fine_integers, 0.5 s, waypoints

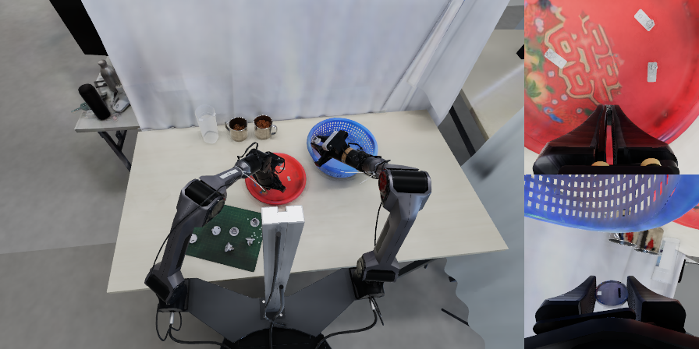R 475 -212 166, 75 56 -35, -65 72 -24, 33. L 368 -23 41, 12 -16 -98, -64 -76 5, 8. Camera -161 35 972, 53 -3 -85, -6 -100 0
47522,-21175,16615,-8466,17459,2563,3256,36818,-2320,4128,28362,-10290,2625,766

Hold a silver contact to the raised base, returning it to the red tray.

50558,-28041,13473,-5432,20070,1605,0,37704,-1618,2401,28691,-10210,2998,0
